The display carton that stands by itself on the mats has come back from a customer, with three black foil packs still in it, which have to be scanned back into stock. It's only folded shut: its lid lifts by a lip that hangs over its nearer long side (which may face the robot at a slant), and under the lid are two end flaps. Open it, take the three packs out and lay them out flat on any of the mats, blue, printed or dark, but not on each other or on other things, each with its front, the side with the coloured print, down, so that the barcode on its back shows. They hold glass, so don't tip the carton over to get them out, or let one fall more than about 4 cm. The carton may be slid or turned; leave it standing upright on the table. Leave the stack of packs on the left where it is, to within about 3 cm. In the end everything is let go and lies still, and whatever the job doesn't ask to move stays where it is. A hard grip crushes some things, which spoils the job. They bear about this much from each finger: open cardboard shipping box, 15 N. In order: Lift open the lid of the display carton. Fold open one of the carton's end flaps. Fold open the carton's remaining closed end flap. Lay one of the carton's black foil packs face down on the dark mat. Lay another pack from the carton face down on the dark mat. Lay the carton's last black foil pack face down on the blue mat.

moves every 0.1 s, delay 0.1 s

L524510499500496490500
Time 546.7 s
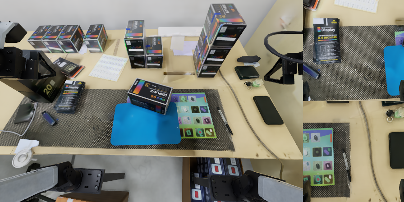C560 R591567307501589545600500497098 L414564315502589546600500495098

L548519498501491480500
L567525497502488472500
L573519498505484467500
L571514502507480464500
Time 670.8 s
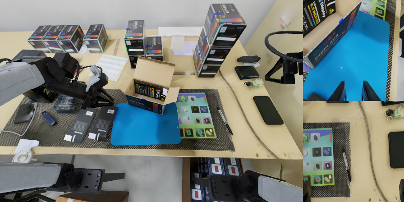C560 R591567307501589545600501496098 L460603313574568500522476405019

L538491544530515510500
L539497546529515510500
L539500548530516510500
L539500548532516509500
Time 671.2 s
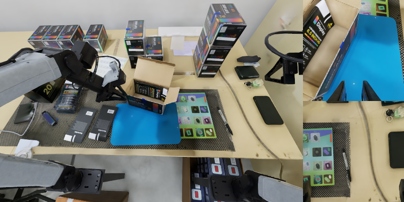C560 R591567307501589545600501496098 L473602318568574498505493400019

L539500550533517508500
L539500550533518507500
L540501551533518507500
L540501550532518507500
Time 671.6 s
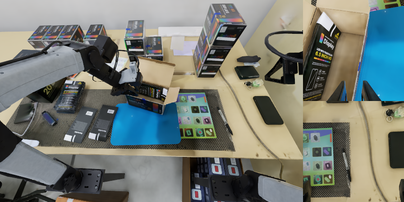C560 R591567307501589545600501496098 L484606325561579499486509401019

L531497542528513504500
L526500538525510503500
L522502535522507502500
L524504536521506501500
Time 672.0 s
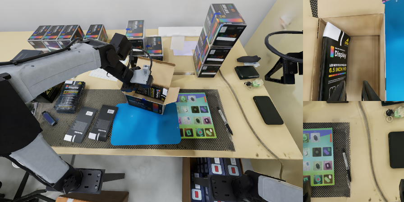C560 R591567307501589545600501496098 L491610331557582501471521406019

L523501533519505500500
L519499531517503498500
L516497531517502497500
L515496530516501497500
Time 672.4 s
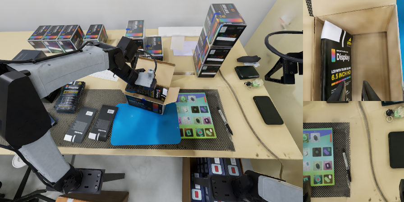C560 R591567307501589545600501496098 L494615333555584501466523409019

L514497528515501497500
L513499527514501498500
L512501526513500498500
L512502526513500498500
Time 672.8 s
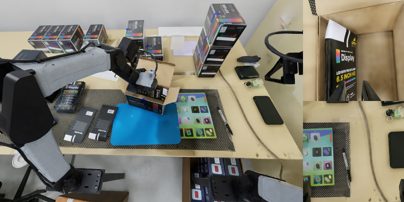C560 R591567307501589545600501496098 L495616335555583503466526410019

L512501526513500498500
L511499524513500498500
L510498522512500499500
L509497521512500499500
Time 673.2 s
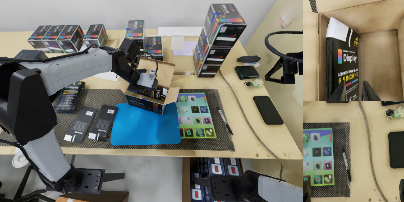C560 R591567307501589545600501496098 L496618336556583504466527410019

L509496521512500499500
L509496521512500499500
L509496521512500498500
L510496519511500498500
L509495515509500498500
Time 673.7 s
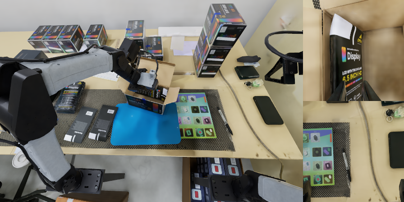C560 R591567307501589545600501496098 L496618338555583507466530411019

L507495511506500498500
L505495508504500498500
L503496506
L502496504
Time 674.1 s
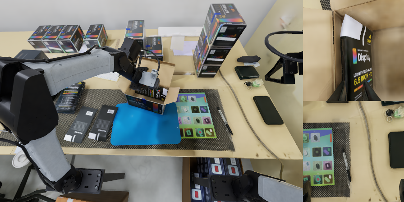C560 R591567307501589545600501496098 L498618340556582511466535413019

L501497502
L500497501
L500497501
L500497501
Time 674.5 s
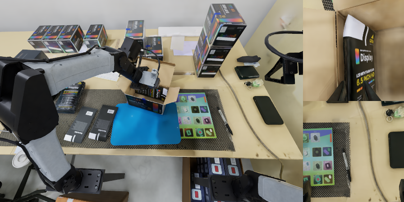C560 R591567307501589545600501496098 L498617341556582512466536413019

L500498500
hold
L499501498
L499501498
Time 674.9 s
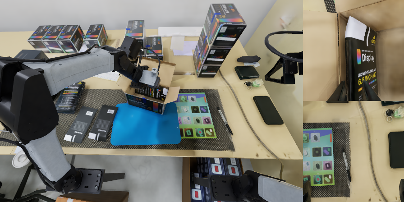C560 R591567307501589545600501496098 L498617341557582512466537413019

L499501498
L499501498
L500501498
L500501498
L500501498
L500502501
L500503504
L501503503
L501502502
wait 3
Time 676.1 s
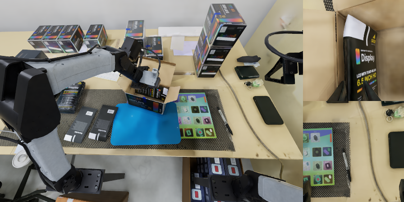C560 R591567307501589545600501496098 L499618342556582512466536413019

hold
hold
hold
hold
hold
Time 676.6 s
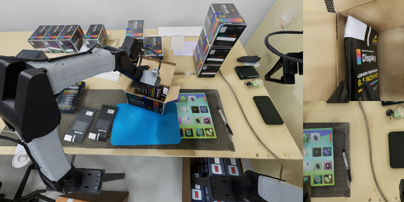C560 R591567307501589545600501496098 L499617342557582512466537413019

hold
L500503500
L500506500
L500508501
L500509500
L499508500
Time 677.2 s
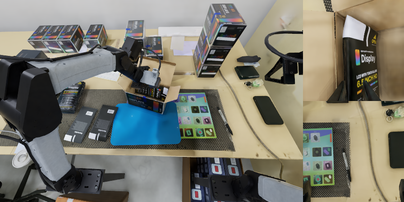C560 R591567307501589545600501496098 L499618342557582511466536413019

L499506500
L499506500
L499506500
L499506500
L499506500
L499506500
L499506500
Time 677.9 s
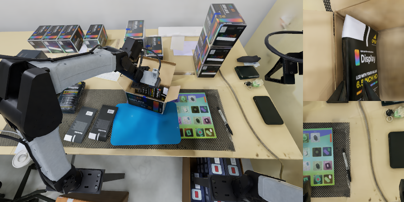C560 R591567307501589545600501496098 L499619342557581512466536413019

L499506498
L498505497
L498505496
L497505495
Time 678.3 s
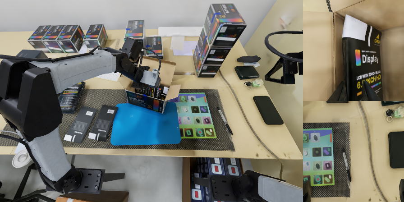C560 R591567307501589545600501496098 L500619343558580513466538414019

L497505495
L498504496
L498504496
L498504496
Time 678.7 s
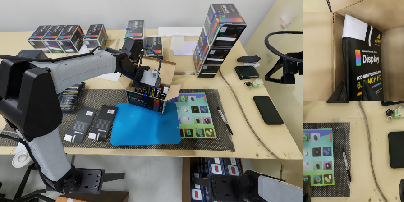C560 R591567307501589545600501496098 L500619343558580514467539414019

L498504496
L498504496
L498503496
L498503496
L498504496
L497503497
L495502495
L494501493
L491501492
L489501491
L487502493
L485502496
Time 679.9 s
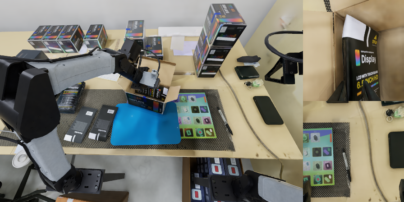C560 R591567307501589545600501496098 L499619342559580512466538414019

L484502498500498502500
L483503500500498503500
L482504502500497503500
L481505504501497504500
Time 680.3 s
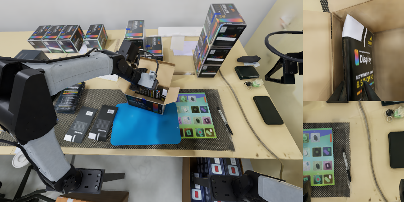C560 R591567307501589545600501496098 L498619340561579510465538414019

L479507505501496504500
L478509506501496505500
L479509506501496506500
L485502509502496504500
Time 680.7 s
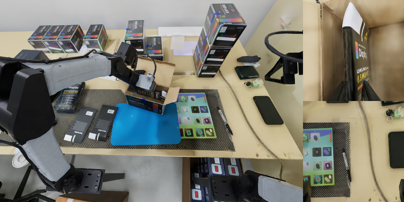C560 R591567307501589545600501496098 L494622338559581508465534413019

L498489515507499500500
L503485516508499498500
L503485517509499498500
L504484517509499497500
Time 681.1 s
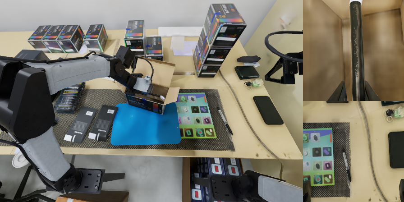C560 R591567307501589545600501496098 L491625337555583506465529411019

L504484517508500497500
L504485515507500497500
L505485514507500497500
L504487512506500497500
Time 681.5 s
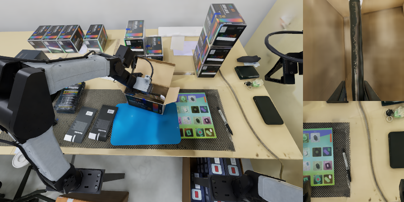C560 R591567307501589545600501496098 L491624338555583508466531411019

L504490508505500498500
L503493505503500498500
L502494503
L501495501
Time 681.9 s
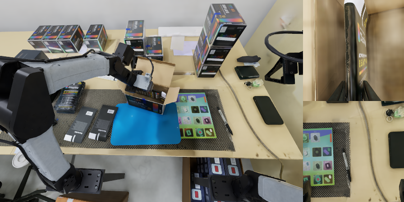C560 R591567307501589545600501496098 L491623341556582511466535413019

L501496500
L500497499
L500497499
L500497499
L500497499
L500497499
L500497499
L500497499
L500498499
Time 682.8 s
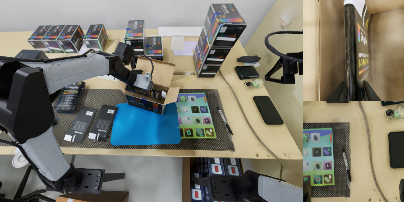C560 R591567307501589545600501496098 L492622341556582512466536413019

hold
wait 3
L499504497
L497507496500501500500
L495509493
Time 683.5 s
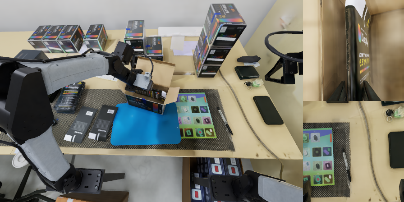C560 R591567307501589545600501496098 L491621341557582513467537413019

L493511490
L493511486
L494510486
L496508488
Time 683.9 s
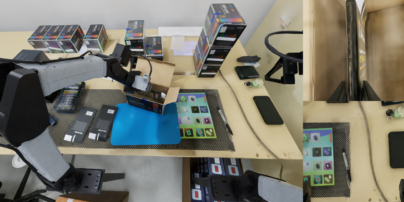C560 R591567307501589545600501496098 L490622339557581513467537413019

L497507491
L499507493499501500495
L499507494498501500495
L499508494498501500492
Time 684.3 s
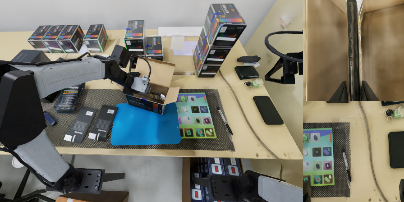C560 R591567307501589545600501496098 L489622338557581513467538414016

L499508494498501500493
L499508494498501501494
L498507495498501501495
L499507495498500501495
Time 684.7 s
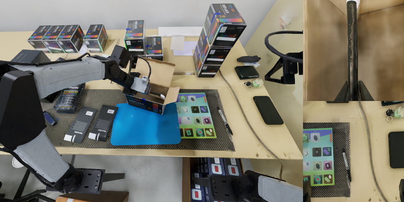C560 R591567307501589545600501496098 L489622338557581513466538414010

L499507495498500501495
L499507495497500501505
L499506496497500501500
L499506496497500501500
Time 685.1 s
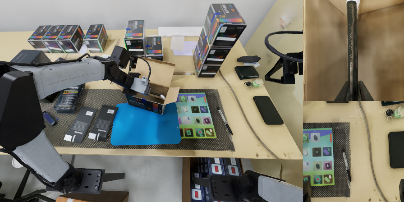C560 R591567307501589545600501496098 L489623338557581514466539414010

L499506496497500501500
L499502496
L499498496
L498479494
L497461491
L496439489
L497419491
L500428497504500498500
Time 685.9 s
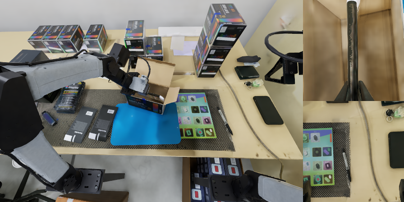C560 R591567307501589545600501496098 L488617335555583509465533412010

L499429494504500498500
L497433490
L498447492
L499459494
